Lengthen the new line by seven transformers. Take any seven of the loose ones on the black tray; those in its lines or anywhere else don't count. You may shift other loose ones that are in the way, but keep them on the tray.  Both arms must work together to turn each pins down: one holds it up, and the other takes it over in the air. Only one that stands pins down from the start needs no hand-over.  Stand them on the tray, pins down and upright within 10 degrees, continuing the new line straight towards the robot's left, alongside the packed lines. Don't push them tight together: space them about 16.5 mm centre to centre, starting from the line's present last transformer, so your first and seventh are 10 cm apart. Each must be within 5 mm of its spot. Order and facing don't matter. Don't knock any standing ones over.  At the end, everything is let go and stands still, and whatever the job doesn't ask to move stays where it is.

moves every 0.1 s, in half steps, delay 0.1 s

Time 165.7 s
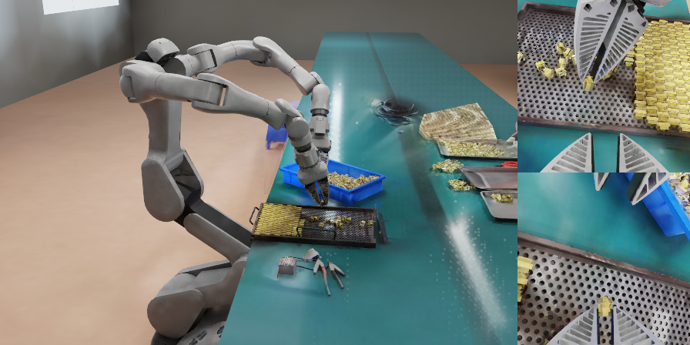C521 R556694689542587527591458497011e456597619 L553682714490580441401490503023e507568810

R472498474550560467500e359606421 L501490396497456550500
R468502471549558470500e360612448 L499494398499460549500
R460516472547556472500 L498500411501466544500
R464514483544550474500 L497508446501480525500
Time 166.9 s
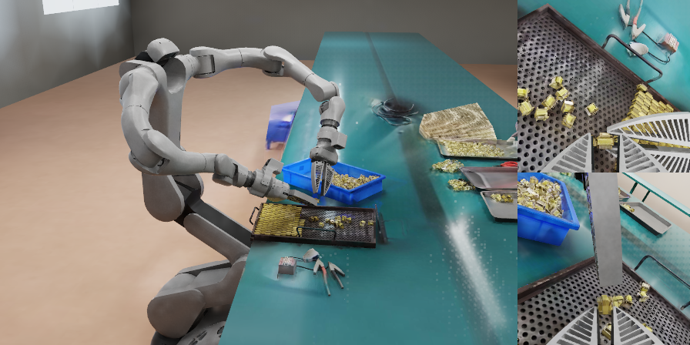C521 R549691683588543519539455420011e418626607 L552683687481573434416454472023e516574789

R504496501
hold
hold
hold
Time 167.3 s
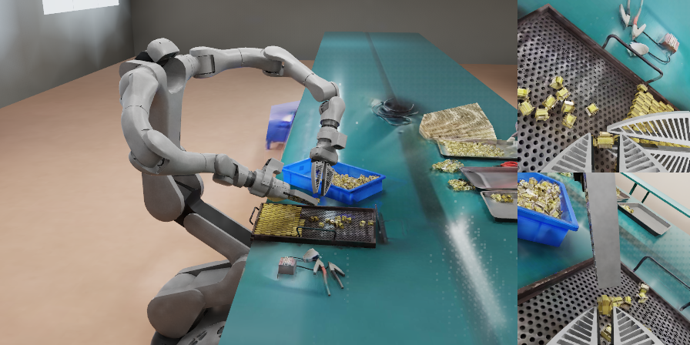C521 R549691683589542519539454420011e418627607 L552683687481573434416454472023e516574789

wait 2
L501504496499500498500
L498508494499500496500
L495514491
L494516489
L496514489
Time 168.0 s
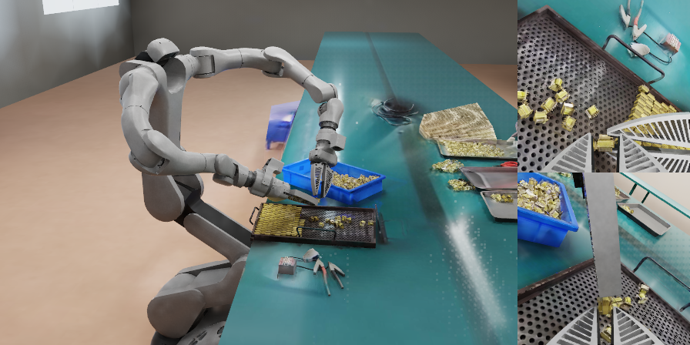C521 R549690683589542519539454420011e418627607 L552685686483573434415455473023e516575789

L498512490
L500508494
L499504498
hold
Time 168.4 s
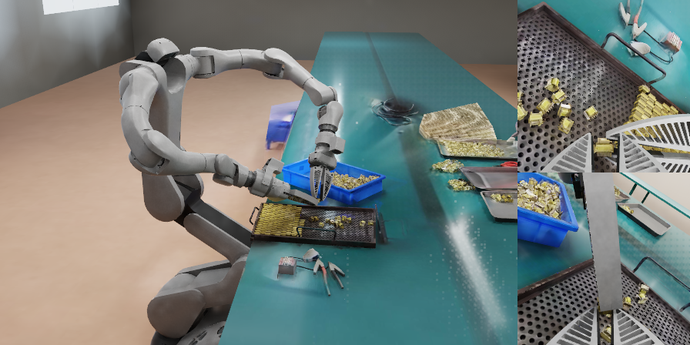C521 R549690683589542519539454420011e418627607 L551687684483573434415455473023e516576788

hold
L500500500499500498486
L500500500499500498486
L501500502500500500495
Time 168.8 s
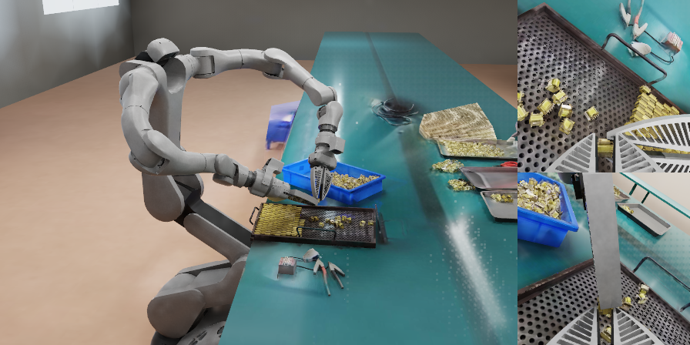C521 R549690683589542519539454420011e418627607 L552687684483573434415456473015e516576788

L500500500500500500495
R500500500500500500520 L500500500500500500495
R498500501500500500520 L500500500500500500504
R498500501500500500512
